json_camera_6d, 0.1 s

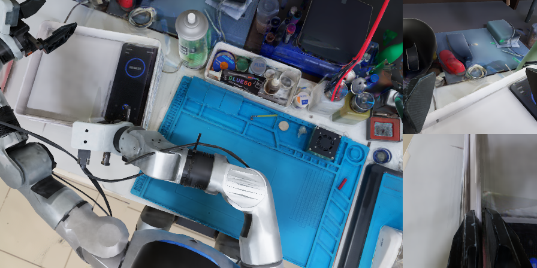R -211 -12 670, -67 -20 71, 17 -98 -12, 7. L -272 -224 606, 63 -65 42, 77 61 -20, 82. Camera 765, 0 -16 -99
{"right": {"position": [-0.211, -0.012, 0.670], "rotation": [-0.720, -0.043, -0.693, 0.171, -0.978, -0.117], "gripper": 0.007}, "left": {"position": [-0.272, -0.224, 0.606], "rotation": [0.127, -0.452, -0.883, 0.766, 0.610, -0.203], "gripper": 0.082}}

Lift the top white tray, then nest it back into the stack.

{"right": {"position": [-0.213, -0.018, 0.655], "rotation": [-0.708, -0.026, -0.706, 0.174, -0.975, -0.139], "gripper": 0.000}, "left": {"position": [-0.272, -0.224, 0.606], "rotation": [0.126, -0.453, -0.883, 0.766, 0.610, -0.204], "gripper": 0.082}}
